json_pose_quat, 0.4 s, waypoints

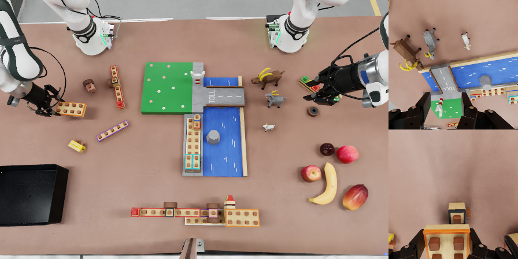R 404 -600 80, 2 26 -97, -100 9 0, 63. L 468 417 333, -20 -43 -88, 95 -30 -8, 49. Camera 855 34 1047, -33 -1 -94, 0 100 -2
{"right": {"position": [0.404, -0.600, 0.080], "rotation": [0.096, -0.668, 0.733, 0.088], "gripper": 0.063}, "left": {"position": [0.468, 0.417, 0.333], "rotation": [0.115, 0.775, 0.582, -0.218], "gripper": 0.049}}

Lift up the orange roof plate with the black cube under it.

{"right": {"position": [0.404, -0.599, 0.065], "rotation": [0.099, -0.664, 0.735, 0.091], "gripper": 0.023}, "left": {"rotation": [0.114, 0.775, 0.582, -0.218], "gripper": 0.048}}
